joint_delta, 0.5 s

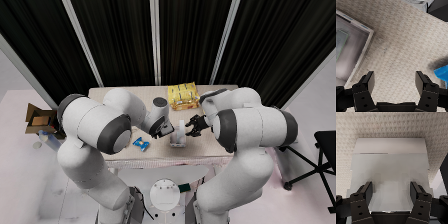R joints 17 4 -15 -150 65 131 -9, 394 -118 114, -3 67 -74, -100 -3 1, 52. L joints -28 3 -1 -153 1 156 74, 363 46 86, 0 1 -100, -52 86 1, 57. Camera -170 -10 1108, 57 2 -82, 6 -100 2

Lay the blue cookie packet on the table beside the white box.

R542552555517612546474500 L539435540411496525403517
